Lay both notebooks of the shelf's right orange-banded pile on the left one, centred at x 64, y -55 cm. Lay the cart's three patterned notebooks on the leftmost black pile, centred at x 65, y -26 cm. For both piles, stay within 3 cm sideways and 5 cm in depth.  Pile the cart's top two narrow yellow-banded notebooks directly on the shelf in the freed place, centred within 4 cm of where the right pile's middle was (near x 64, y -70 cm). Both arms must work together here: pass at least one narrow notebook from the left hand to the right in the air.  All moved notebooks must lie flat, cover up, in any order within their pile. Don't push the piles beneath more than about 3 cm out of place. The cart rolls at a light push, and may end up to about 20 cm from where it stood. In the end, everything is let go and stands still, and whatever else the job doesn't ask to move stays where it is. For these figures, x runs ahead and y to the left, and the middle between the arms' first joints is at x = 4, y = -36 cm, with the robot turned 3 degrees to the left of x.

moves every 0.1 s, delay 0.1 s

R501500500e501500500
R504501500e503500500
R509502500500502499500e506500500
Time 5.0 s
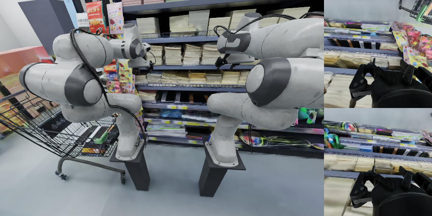C536 R610577457504588547400501507088e581535310 L466580472507589545401500514088e428534327

R515503501500503499500e511499500
R522505501501505498500e516499500
R526506503501506498500e521499500
R529507505502507498500e526499500
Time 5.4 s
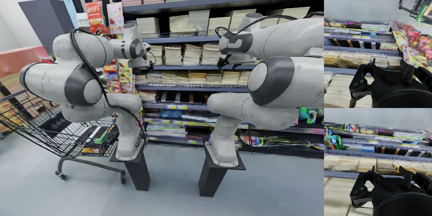C536 R615578456508588546401503511088e583535310 L466580472507589545401500514088e428534327

R531509507503508498500e529499500
R534512509504508497500e532499501
R535515510504508497500e534500502
R534518511504508497500e536501503
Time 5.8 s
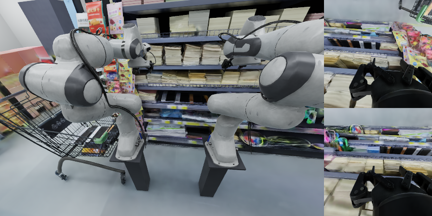C536 R627582457516587547402507519088e592534310 L466580472507589545401500514088e428534327

R534520512505508497500e538501504
R532523514505508497500e539502505
R530526515506507498500e539502507
R526528516506506498500e539503508
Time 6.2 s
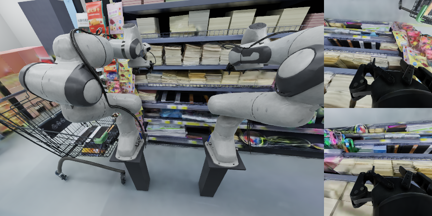C536 R638589459523585548404511527088e603535311 L466580472507589545401500514088e428534327

R523531517506505498500e539504509
R519533517507504498500e539504510
R514536518507503499500e538505512
R509538517507502500500e537506513
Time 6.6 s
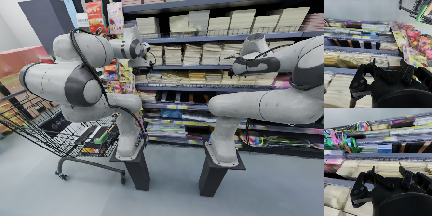C536 R645598462528582550406513531088e612536313 L466580472507589545401500514088e428534327

R503540517507501500500e536506514
R498541516507499500500e534506514
R493542515507498501500e533507515
R488543513507497502500e531507515
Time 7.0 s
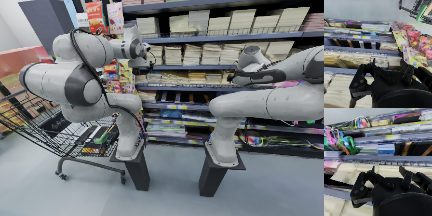C536 R645612466529578555406513531088e624539317 L466580472507589545401500514088e428534327

R484542510507497503500e529507516
R481542508507496504500e526506516
R478541505506496504500e524506516
R476540503505495504500e522505516
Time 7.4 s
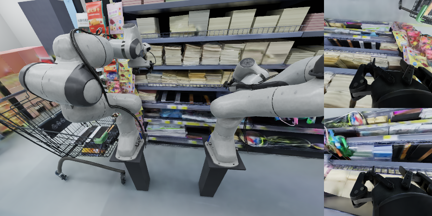C536 R641623468525576560404510528088e631541320 L466580472507589545401500514088e428534327

R474538501505495505500e521505516
R473535499504494505500e518504515
R473533497504495505500e516503514
R474530495503495505500e514502513
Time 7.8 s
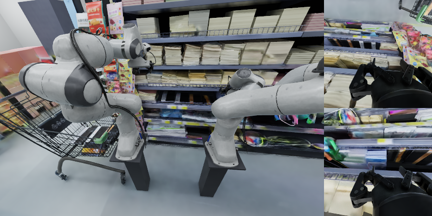C536 R634634468520574564403506523088e637543323 L466580472507589545401500514088e428534327

R476527494502495505500e512502512
R479523494502495504500e510501511
R482519494502496504500e508500509
R486515495501497504500e506499508
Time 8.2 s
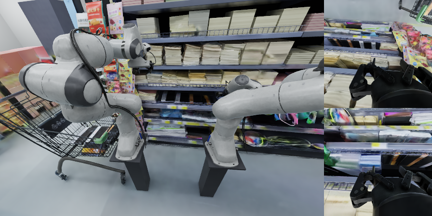C536 R628641467514573567402503518088e640545326 L466580472507589545401500514088e428534327

R489511496501498503500e503498506
R493507497e502497505
R496504498
R497503498
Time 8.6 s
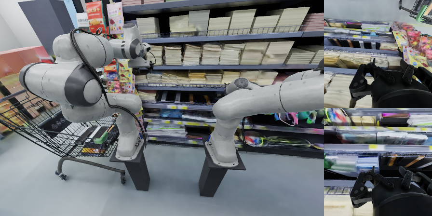C536 R626643466512573567401501517088e641545327 L466580472507589545401500514088e428534327

R497503499
R498503499
R498502499
hold
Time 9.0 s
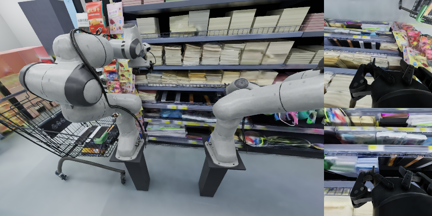C536 R625644466511573568401500516088e641545327 L466580472507589545401500514088e428534327

hold
hold
hold
R502499501
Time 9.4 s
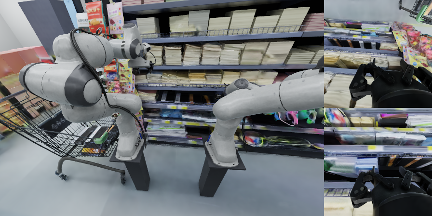C536 R625644466511573568401500516088e641544327 L466580472507589545401500514088e428534327

R502499501
R502499501
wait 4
R489503510501501497500 L485499496498496500500
R479507519502501494500 L471499492497493500500
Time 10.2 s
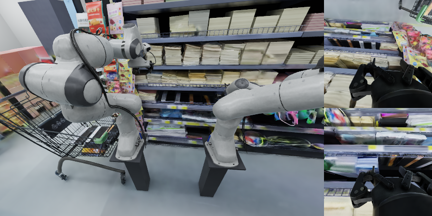C536 R625644466511573568401500516088e643544330 L466580472507589545401500513088e428534327

R470510528503502491500 L457498488495489501500
R472507526503503493500e532515536 L460496488496490501500
R472508528504504493493e532514546 L457494486497489502500
R477510529504505492493 L455494484496489502500
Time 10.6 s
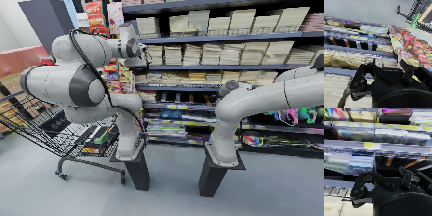C536 R617647474517570569402508516086e651546341 L456580470503591542400501505088e430535326

R478513533504505490494 L450494482495487502500
R483510527503504492500 L460494485496489501500
R486510526503504493500 L459493485496488501500
R491511524503505493500e509505555 L457494484496487501500
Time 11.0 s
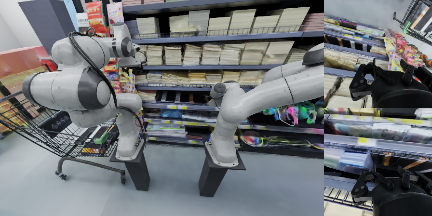C536 R610651483526566571403517519080e657547360 L443580467498593537400501494088e435538323

R493513524502506492500e505504559 L451494482495485501500
R496510518502505494500 L461494485496488501500
R498511518501504494500 L461494484496487500500
R502514517501505494500 L459494483495485500500
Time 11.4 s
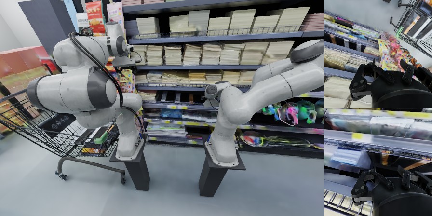C536 R606654489530564571405521522080e659548374 L433580464495594534401501484088e439538323

R504517518501505494500e494501543 L454494481494483499500
R504517517500504496495e493501539 L450495480494480498491
R505515516500503497495 L449497480494479498491
R508512512499502497500 L455498483494480498494
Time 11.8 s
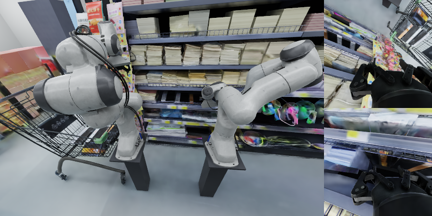C536 R606660495533563570406524523075e658550385 L418580459492596528406502466078e444538324

R511512510498502498500 L455500483494479497494
R511514509497502498500 L454502483493478497494
R509513507497501499500e497501513 L461501486494481497494
R504510504e496499510 L459503485494479497494
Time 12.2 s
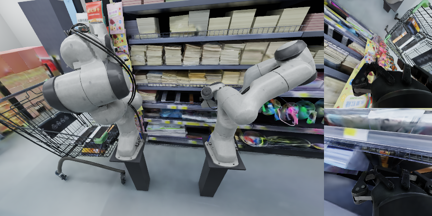C536 R609662498535563569406525524075e657550389 L407582455490597523413503451072e449536326

R502506501 L457504485494477497495
R501504498 L465503487494481498500
R502503496 L463504486494480497495
R502503496 L461506485494478497494
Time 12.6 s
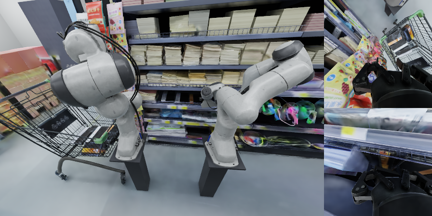C536 R609663500534564569406525524075e657550391 L397584452490598518423504436065e453532331

R502502496e494491503 L458508483494474497490
R502502496e493490504 L456510482494472496494
R501501497 L457512483494472497490
R501501498 L458513483495472497494
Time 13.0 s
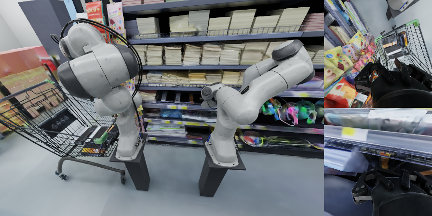C536 R609664499535564569406526523075e656549391 L386588447491599511442503419053e456527338

L461514484495472497489
L463516484495472498493
L466517484494472499490
Re496495502 L468519484493472500495
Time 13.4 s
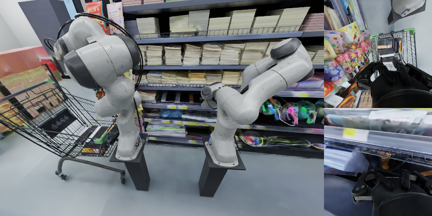C536 R609664499535564568406526524075e655547392 L377594442493600503466501406040e457522346

Re496495502 L470521484492472502491
L471523485491472504495
L473525487491473505491
L476526488490473506495
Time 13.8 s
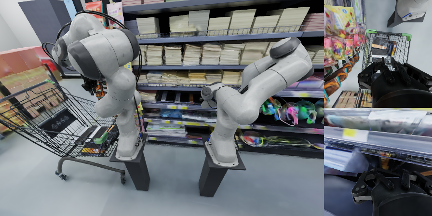C536 R609664499535564568406526524075e654546392 L370602436493599492495492400029e456517355

L478529487489474507490
L479532487489474508495
L480534487489474508491
Re495495503 L481535487489474508495
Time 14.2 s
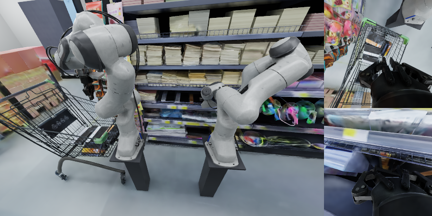C536 R609664499535564568406526524075e654546393 L366610433492598482518483403020e453513364

Re495494503 L482536486489474508492
L483538486489475508495
L484540485490474508491
L485543485491474507495
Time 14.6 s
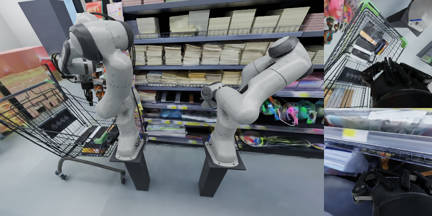C536 R609664499535564568406526524075e653545393 L362621428493595469543475413009e447510374

L486544484492474506491
L487546483493475505495
L489534488495482505495
Re496496502 L492534488496483504500
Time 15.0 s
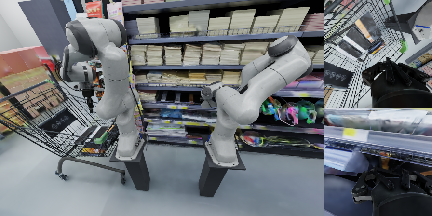C536 R609664499535564568406526524075e652544393 L360636422499592461565471430001e438508384

Re496495502 L494535488497482504500
L494533488498483504500
L497538486498483503499
L500541484499482503499
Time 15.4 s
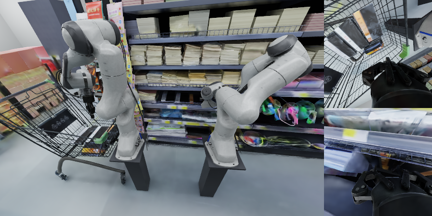C536 R609664499535564568406526524075e651543394 L360644419505591459575470441001e431508390

L502543483499482503499
L504545482499482503499
L506546481500483503499
L506544483500484503499
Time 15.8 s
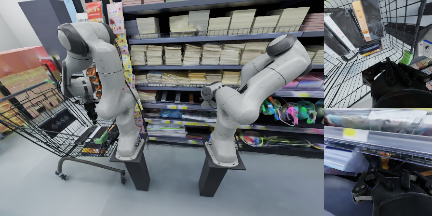C536 R609664499535564568406526524075e651543394 L363657415511591460584470455001e422510395

Re496496502 L504535486500487503499
Re495495502 L503530488500489502499
L502525490500490502499
L501522491500491503499
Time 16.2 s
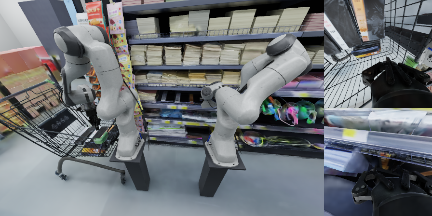C536 R609664499535565568406525524075e650542394 L365667411516591462589470466001e414512399

L501519492500492503499
L500516493501494503499
L500513494501495502499
L499511495501495502499
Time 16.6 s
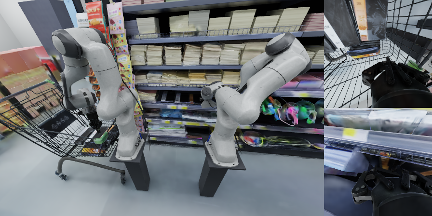C536 R609664499535564568406526524075e650542395 L367672409518591463591470471001e410514401

L499510495500495502499
L499509496500495503499
Re496496502 L500510496501496503499
Re496496502 L499507497501497502499
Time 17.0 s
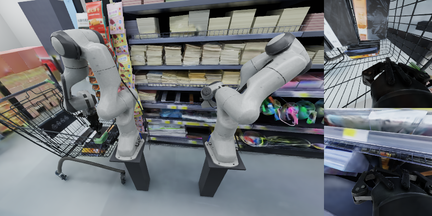C536 R609664499535564568406526524075e649541395 L367675408520591463592470475001e408515402

L498504497501498502499
L497502498
L497500499
L497500499
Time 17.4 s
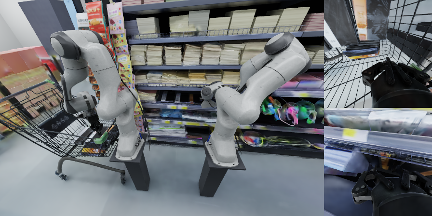C536 R609664499535564568406526524075e649541395 L368676407520591464592470475001e407515402

L497500499
L498500499
hold
hold
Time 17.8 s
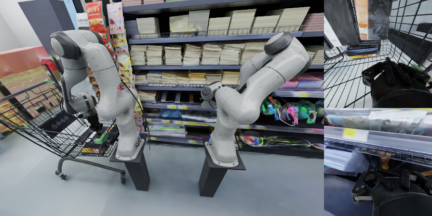C536 R609664499535564568406526524075e649540395 L367676407519592465593472476001e406515402

hold
hold
hold
hold
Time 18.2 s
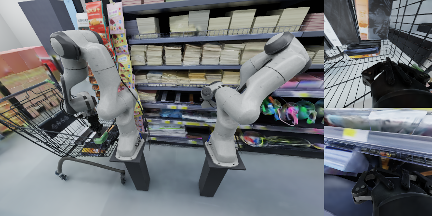C536 R609664499535564568406526524075e648540396 L367677407519592465593472476001e406515402

R500503502499500500500
R501507504497500501500
R502511506495499501500
R502513508494498501500
R502512507494498500500
R501511506495497500500
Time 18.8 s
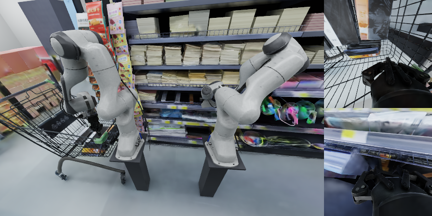C536 R610667500534568565406525524075e648541397 L367677407519592465593472476001e406515402

R500510504495497500500
R500510503495497500500
R499510502496498500500
R498509501497498500500
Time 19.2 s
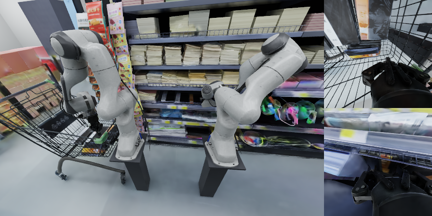C536 R611668501534569564406525523075e648541399 L367676407519592465593472476001e407515402

R497510501498498500500
R497510500498498500500
R497510501498498500500
R497509501498498499500
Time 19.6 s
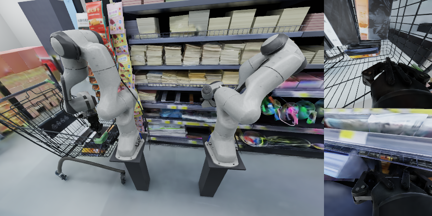C536 R611670501534570563406525523075e648542399 L367676407518592465593472476001e407515402

R497509501499497499500
R498509502
R498508502
R498506503
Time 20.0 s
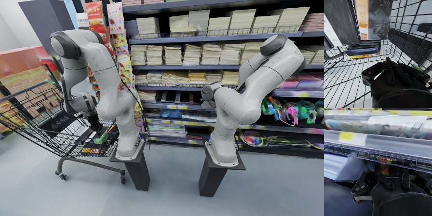C536 R611671501533571563406525522075e648542400 L367676407518592465593472476001e407515402

R498506503
R498506503
R498506502
R498506502
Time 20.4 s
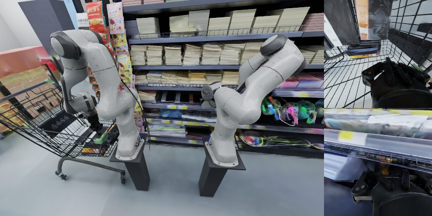C536 R611671501533570563406525522075e648543400 L367676407518592465593472476001e407515402

R498506502
R498506502
R498506502
R498506502
R498506501
R498506501
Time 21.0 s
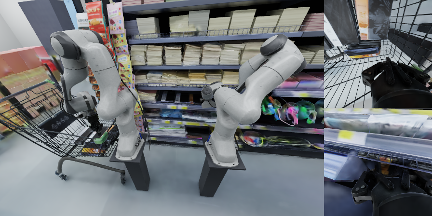C536 R611671501533570563406525521075e648543400 L367676407518592465593472476001e407515402

R498506501
R501503500
R503500500
R505500500
R508500501499500499500
R510500501
R513500501500500499500
R515500502
R517500502501501498500
R518500502
R519500502502503498500
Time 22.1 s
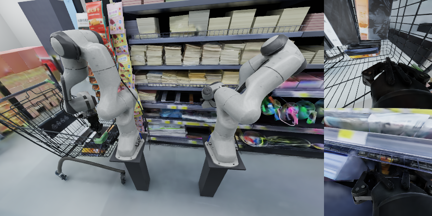C536 R612670501533569564406526521075e649543399 L367676407518592465593472476001e407515402

R519500502502504498500
R520500503502504498500
R520500502503505498500
R522500502503506497500
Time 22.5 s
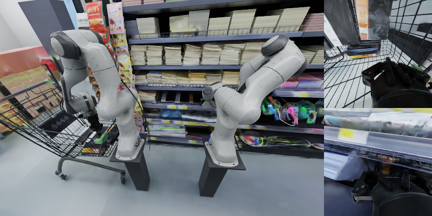C536 R612670502533568565406526521075e649543399 L367676407519592465593472476001e407515402

R521500502503506498500
R519501501502505498500
R518501500502505499500
R517502500502505499500
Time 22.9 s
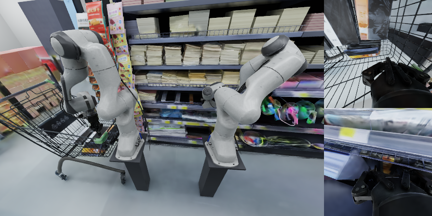C536 R613670502535567565406527522075e649544399 L367676407519592465593472476001e407515402

R517502500501505499500
R517502500501505499500e504504497
R517502500501505499500
R517502500501505499500
R517502500501505499500
R517502500501505499500
R517502500501505499500
R517502500501505499500
R517502500501505499500
R514502500501504499500
R512501500501504499500
R510500500501503499500
R507500500501503499500
R507498500501502498500
R507496501501501497500
R507494501501500496500
R507492502501500494500
R507490502501499493500e491489501
R507488502501498492500
R507486502501498491500
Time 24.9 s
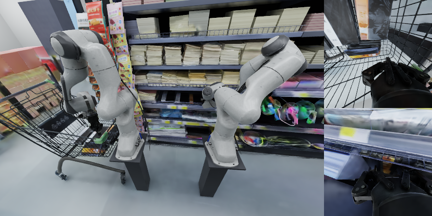C536 R614670502535567565406528522075e649543399 L367676407519592465593472476001e407515402

R507484503502497490500
R506483503502497490500
R506482503502497490500
R505483503502498491500
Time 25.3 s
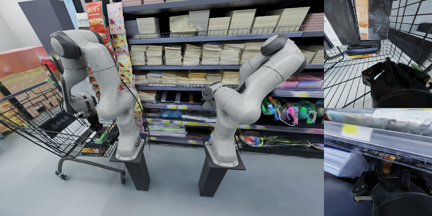C536 R614669502536566566407532519075e648542399 L367676407519592465593472476001e407515402

R505484503502499493500
R504485502502499494500
R504486502502500494500
R504486502502500495500
